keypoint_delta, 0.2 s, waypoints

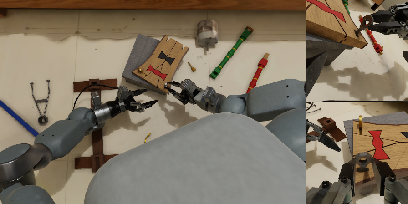R 59 1050 301, -74 51 45, 51 0 86, 24. L -3 1067 264, 90 21 38, 42 -67 -62, 100. Camera 1203, 0 98 22, 100 0 0

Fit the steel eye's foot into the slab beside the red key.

R500501502510498520486498479 L500500500502497497498503502
